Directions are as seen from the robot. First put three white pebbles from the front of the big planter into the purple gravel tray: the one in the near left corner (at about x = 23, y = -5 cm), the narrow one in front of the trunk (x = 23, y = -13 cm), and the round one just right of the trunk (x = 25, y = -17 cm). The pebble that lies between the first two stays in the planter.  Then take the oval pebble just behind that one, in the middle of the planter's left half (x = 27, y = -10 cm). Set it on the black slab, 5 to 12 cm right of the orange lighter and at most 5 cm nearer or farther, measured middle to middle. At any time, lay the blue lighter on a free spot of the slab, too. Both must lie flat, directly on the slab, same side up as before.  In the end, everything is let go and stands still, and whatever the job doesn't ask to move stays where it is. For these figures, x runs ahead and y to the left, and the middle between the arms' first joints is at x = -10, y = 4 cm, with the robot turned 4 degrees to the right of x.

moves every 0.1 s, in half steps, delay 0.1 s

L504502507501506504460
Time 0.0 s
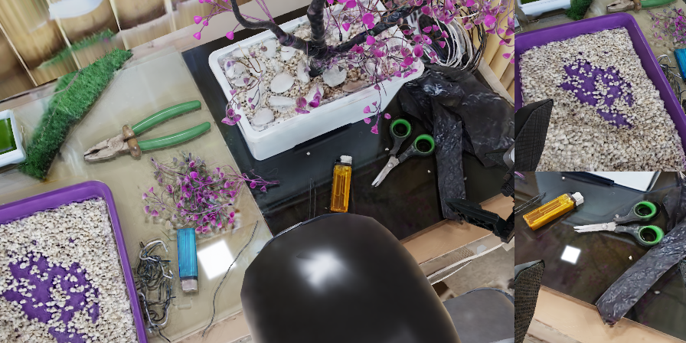C565 R562667326439557556569504572083e589660264 L438647273500557582600498501082e454645210

L507504516503512509460
L511506526505520517460
L516508531505524523475
L516510537507528530487e504506499
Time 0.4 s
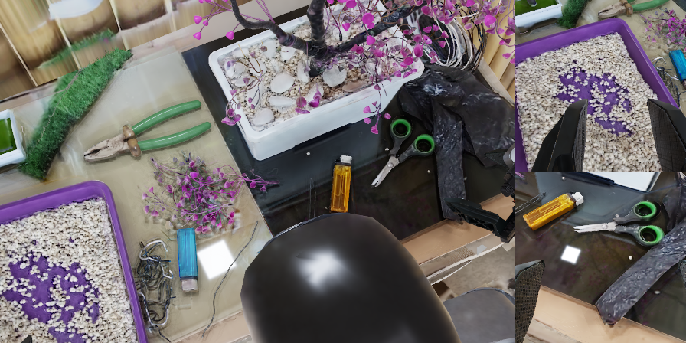C565 R562667326439557556569504572083e589660264 L440647276505555583600503493032e454646211

L519512543508532531500e501504499
L521510544511534534500
L520508547512534533500
L520510547512534533500
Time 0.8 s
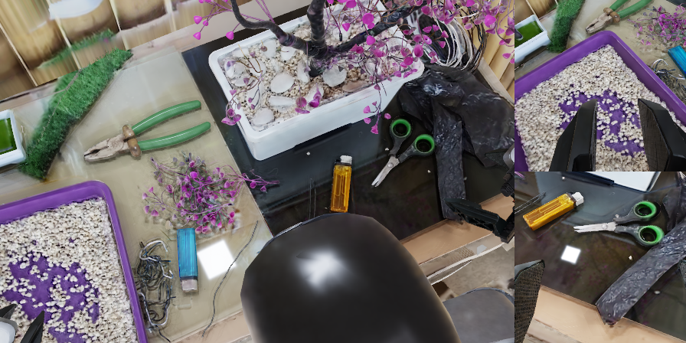C565 R562667326439557556569504572083e589660264 L443649283511552585595520475024e454648211

L522512546512534533500
L522512546514532534500
L522512546514532534500
L523510547514532534500
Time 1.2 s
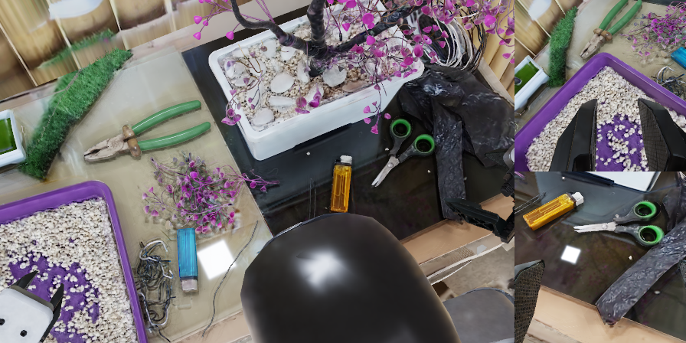C565 R562667326439557556569504572083e589660264 L447651291519547586583539460024e452650214

L522510546515532533500
L522512546518532533500
L522512546518532533500
L523512544518532533500
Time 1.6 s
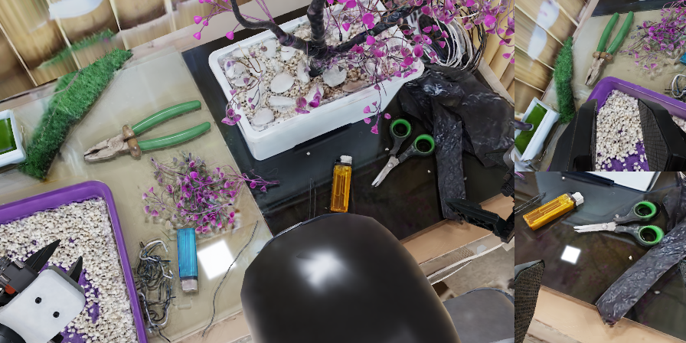C565 R562667326439557556569504572083e589660264 L450653299527543586565558450024e449650218

L523512544518530533500
L523512544519530531500
L526512544519530531500
L528512540518530533500
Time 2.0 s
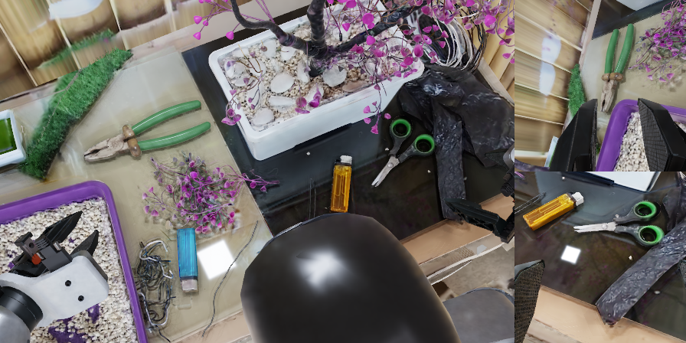C565 R562667326439557556569504572083e589660264 L454655307535539585543574448024e445650224

L529512539518528536500
L531508537516526537500
L532508536515526538500
L533506532511524540500
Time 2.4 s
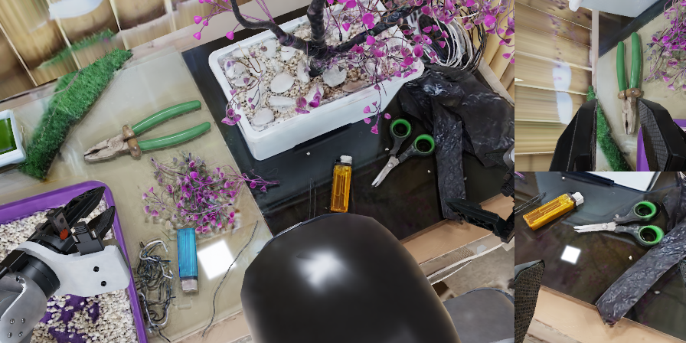C565 R562667326439557556569504572083e589660264 L459656315541538583518586452024e442650232

L533504529509522541500
L535502525508520543500
L536500523506518544500
L539500520505518545500
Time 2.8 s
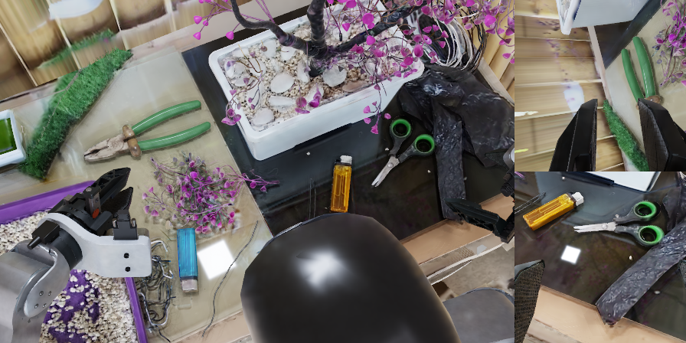C565 R562667326439557556569504572083e589660264 L465657320541545579487589456024e440649241

L536498520504520544500
L536498520504520544500
L536498520502520542500
L535498519501520544500
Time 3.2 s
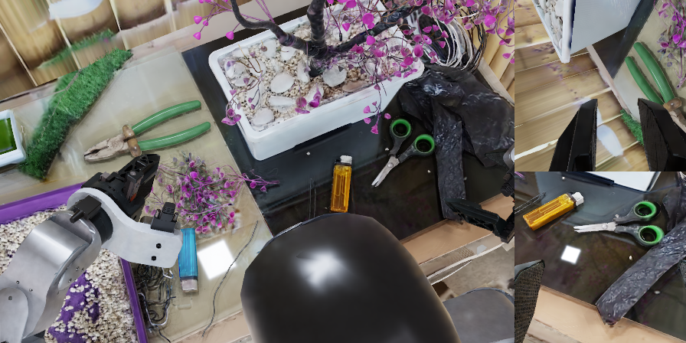C565 R562667326439557556569504572083e589660264 L471657324539553576463584461024e439647248

L535498519501522544500
L534498520502524542500
L532498522501524541500
L529496522501524541500
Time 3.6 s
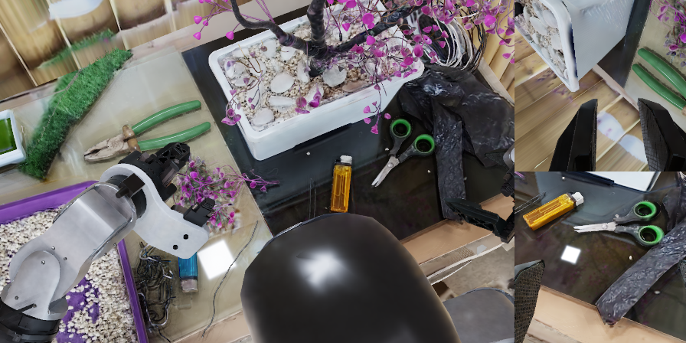C565 R562667326439557556569504572083e589660264 L478657327536562570438572468024e440646259

L529494522501524541500
L529494522501526541500
L532494522499526540500
L531494523501528538500
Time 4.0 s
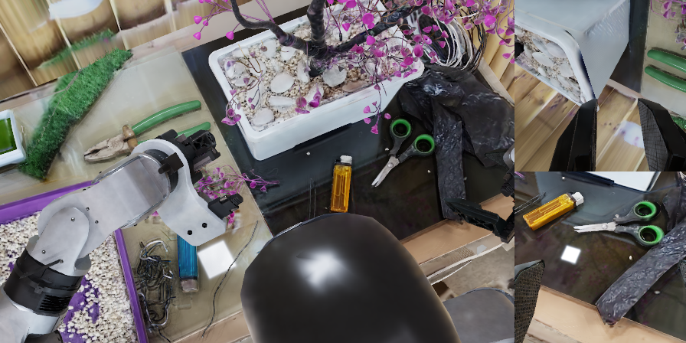C565 R562667326439557556569504572083e589660264 L484657331531570564419554480024e444642270

L531492523499528537500
L528490523499530537500
L531490523499530537500
L529490525498530535500
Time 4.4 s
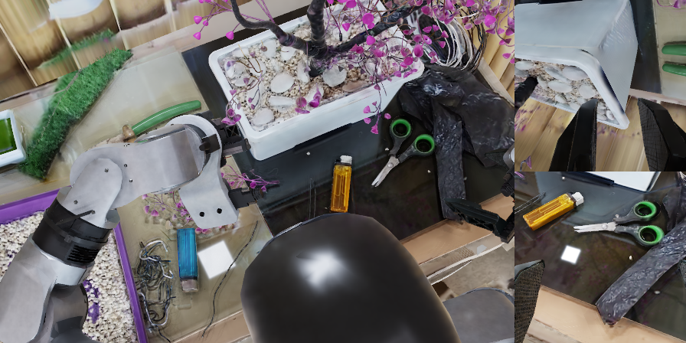C565 R562667326439557556569504572083e589660264 L490657335527577557407535496024e450636280

L529490525499532534500
L527490522498530530500
L522490517498526527500
L518488516498522521500
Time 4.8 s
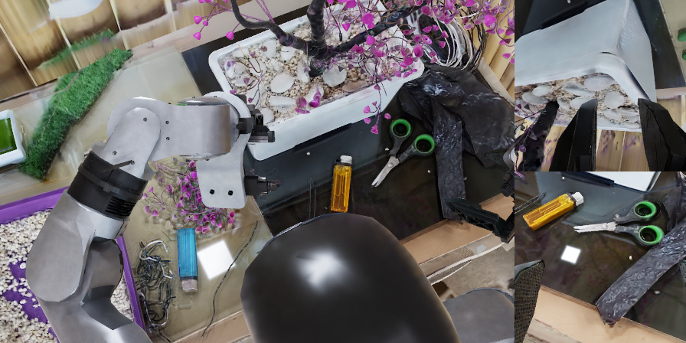C565 R562667326439557556569504572083e589660264 L496657338522584551402517513024e459630287

L510486510501514513500
L508486509501512510500
L511486509503512509500
L515484510503514511500
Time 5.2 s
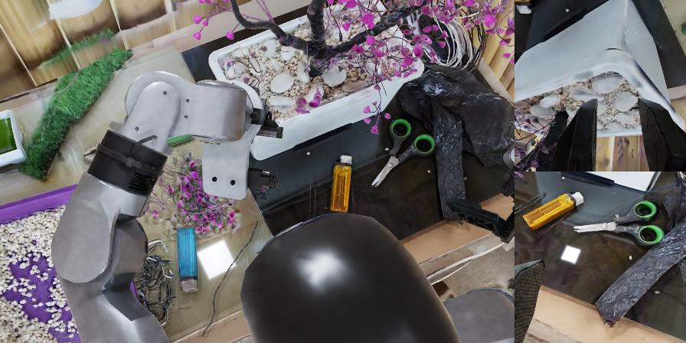C565 R562667326439557556569504572083e589660264 L498657340519586546403510522024e465626290

L513484510503512511500
L510484507504508507500
L507484507504508507500
L513482507504512507500e525466498
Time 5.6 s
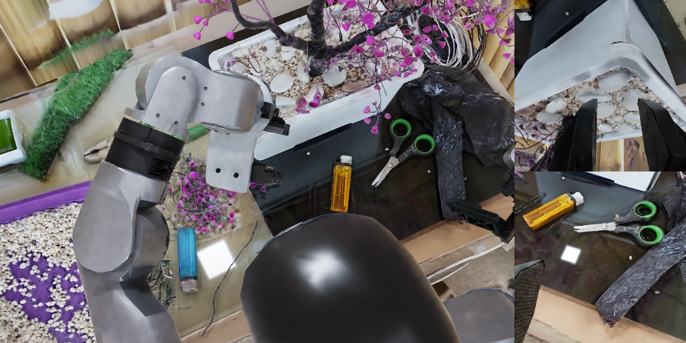C565 R562667326439557556569504572083e589660264 L499657341518588544404505527024e470624291

L513482507504510507500e521466496
L503488506503504506500
L503492503
L504486501
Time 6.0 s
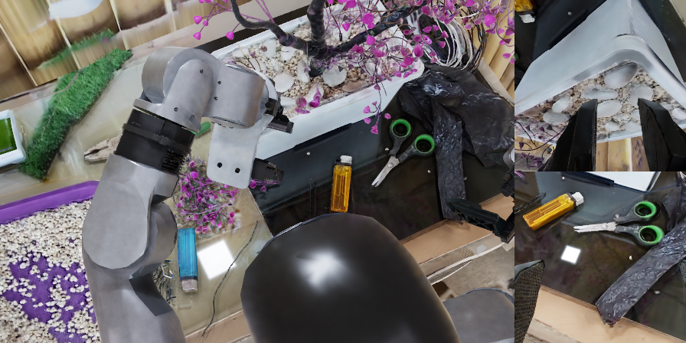C565 R562667326439557556569504572083e589660264 L500657342518589543405504531024e472620291

L507484502506502503500
L506484503506502503500
L507488502
L506494500
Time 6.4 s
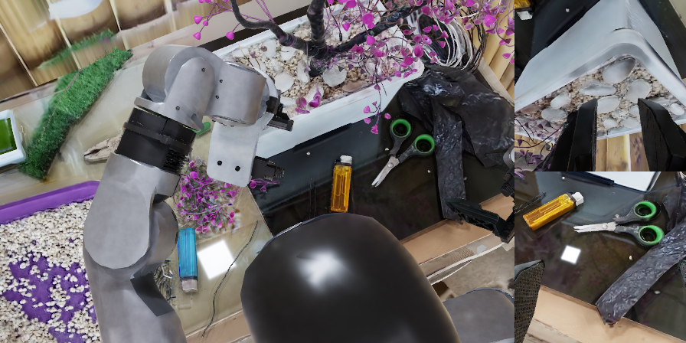C565 R562667326439557556569504572083e589660264 L500655342517588544405502531024e472620291

hold
hold
hold
hold
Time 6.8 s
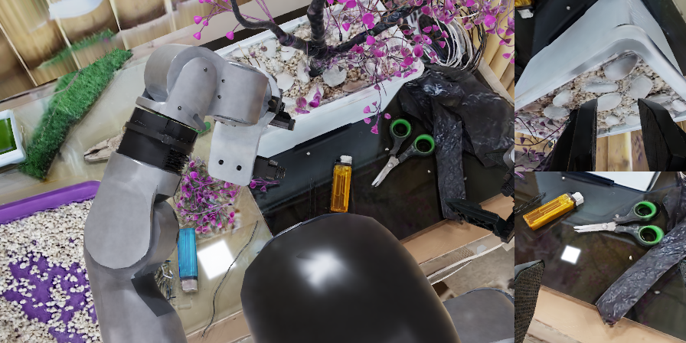C565 R562667326439557556569504572083e589660264 L501655342517588545405502531024e473619291

L501508501496502501500
L503518503491502503500
L493526507489498505500
L487526507489496505500
L484520507491496506500
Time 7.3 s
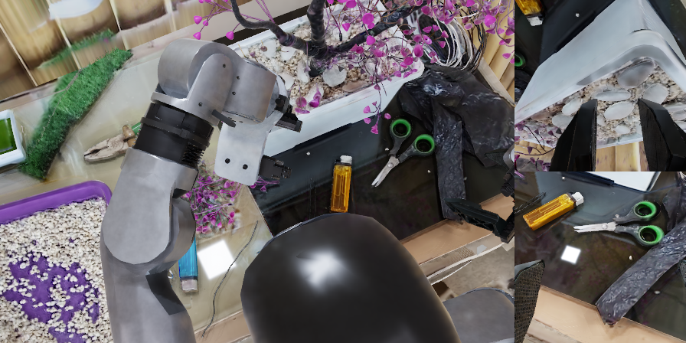C565 R562667326439557556569504572083e589660264 L503658342518590540406504534024e477619292

L484518507496496507500
L486516505497496506500
L490514504
L491516506
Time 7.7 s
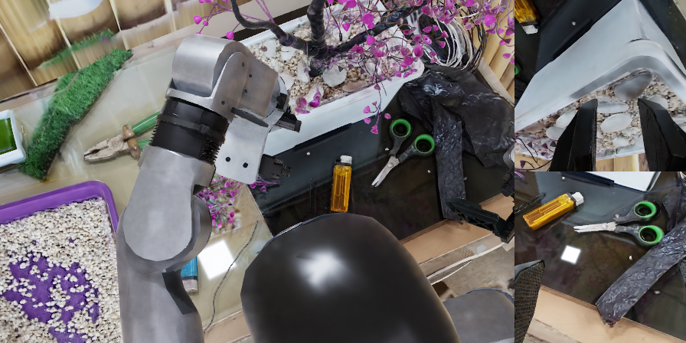C565 R562667326439557556569504572083e589660264 L502660343516591537406503533024e480618292

L491518506
L493516504
L492516500
L490516498e499496499
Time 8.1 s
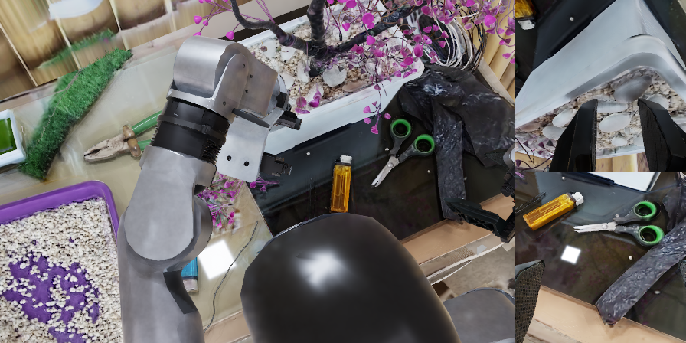C565 R562667326439557556569504572083e589660264 L503660344516591539405503532024e480619292

L492514497e499496499
L490514496
L490514496
L492514497
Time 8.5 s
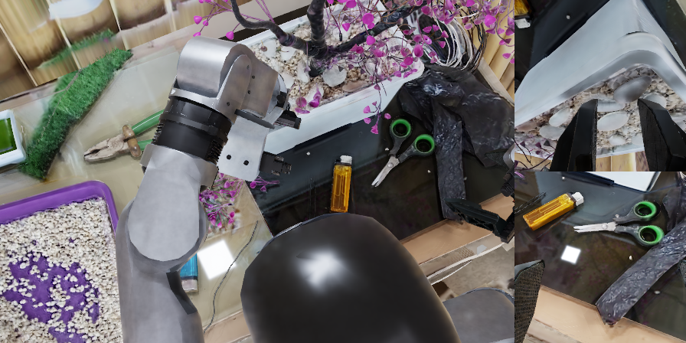C565 R562667326439557556569504572083e589660264 L502661345515590540405502532024e481618292

L494512497
L496512496
L496512496
L496512496
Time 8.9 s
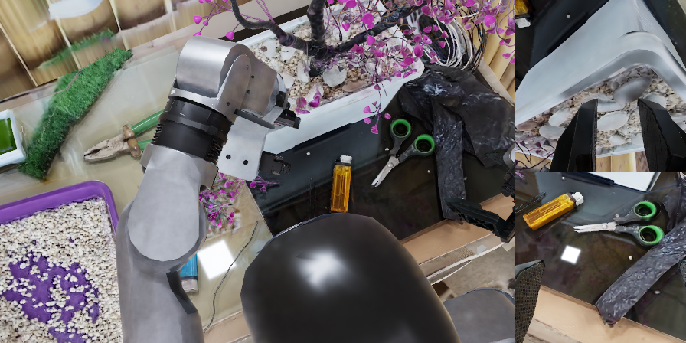C565 R562667326439557556569504572083e589660264 L502661345516590540405502532024e481618292

L496512496
L497512494
L496512496
L496512496
L496512496
L496512496
L496516496
L496520499
L499518496
L496518496
L496518493
L494518494
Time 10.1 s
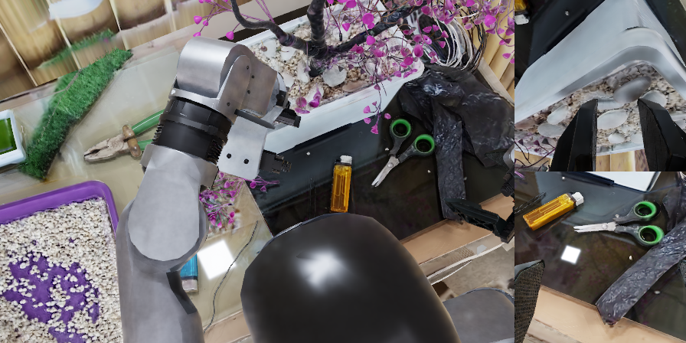C565 R562667326439557556569504572083e589660264 L502661345516590541405502532024e481618292

L496518493
L496518493494500503500
L496518493
L496518493493500501500
L496518493493500501500
L494518491494500503500
L497518491494500503500
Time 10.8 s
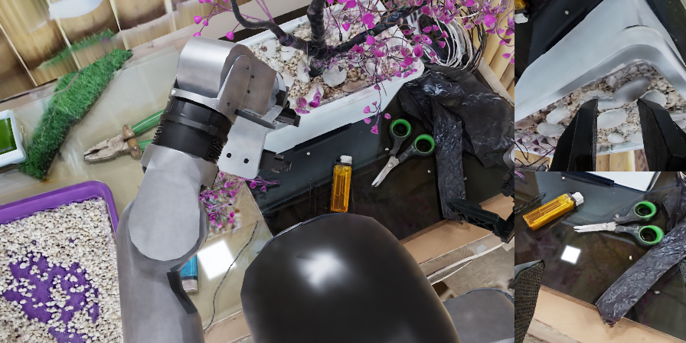C565 R562667326439557556569504572083e589660264 L502661346516590541405503531024e481618292

L497518491494500503500
L496518490493500501500
L496518490493502501500
L496518490493502501500
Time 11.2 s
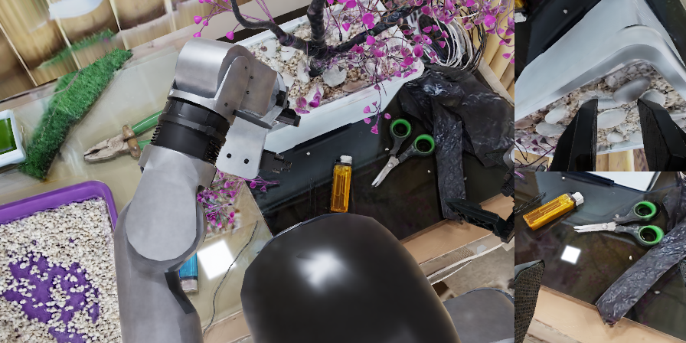C565 R562667326439557556569504572083e589660264 L502661346516590542405502531024e480618292

L496518490491500503500
L496518490491500503500
L496502490493500501500
L497488491493502501500
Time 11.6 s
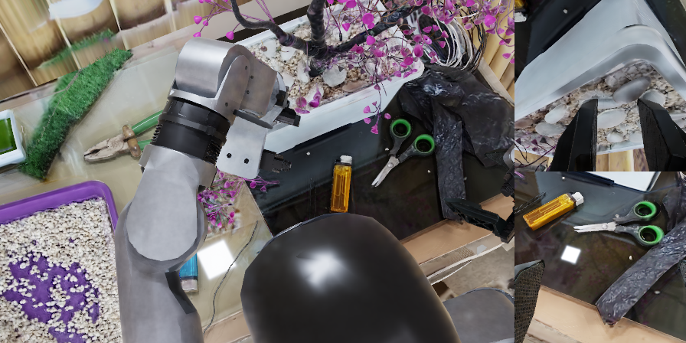C565 R562667326439557556569504572083e589660264 L502661346516590541405502531024e480618292

L492482486499502501500
L483476488506498500500
L494480491507500496500
L514484495506504497500
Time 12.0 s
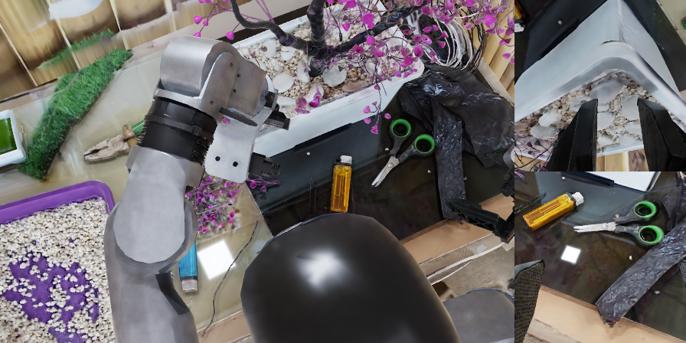C565 R562667326439557556569504572083e589660264 L499659343514591539405502531024e478618292

L511490500
L507492502
L504492501
L504492501
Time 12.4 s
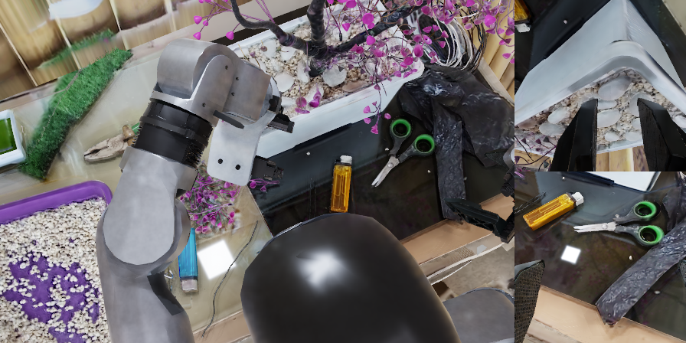C565 R562667326439557556569504572083e589660264 L500659343515590540405502532024e476618291

L501494501
L501496501
hold
hold
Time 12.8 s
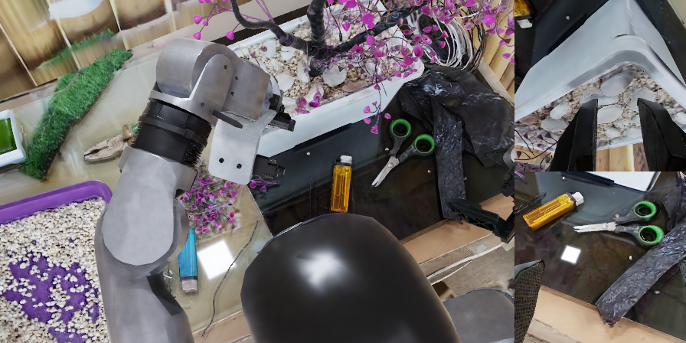C565 R562667325439557556569504572083e589660264 L501658343516590541405502532024e476618291

hold
hold
L501506504496500501500
L503512506493500501500
L493514507494496506500
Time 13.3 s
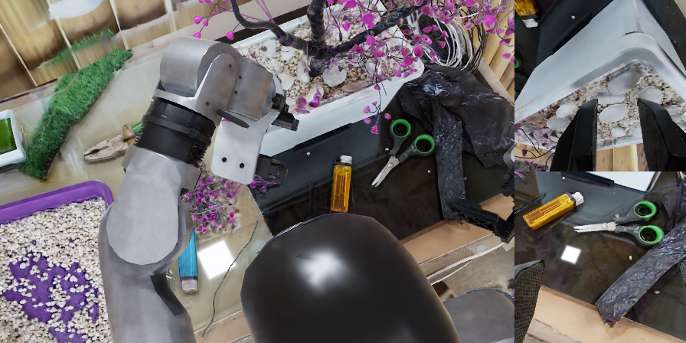C565 R562667325439557556569504572083e589660264 L502658343517590539406503534024e477617291

L484514507496494504500
L491514506
L491514506
L494512506
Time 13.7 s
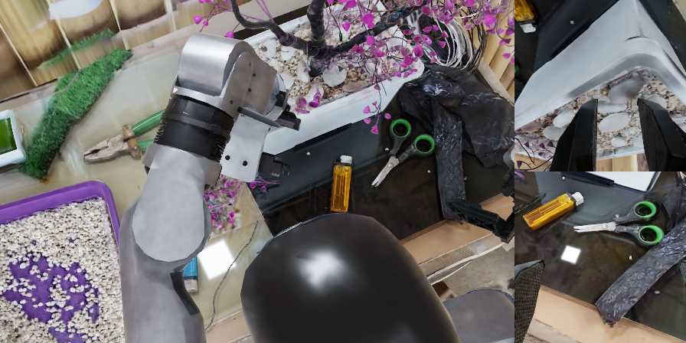C565 R562667325439557556569504572083e589660264 L502660344516591537405503533024e482617292

L494514506
L494516506
L494514503
L493510501
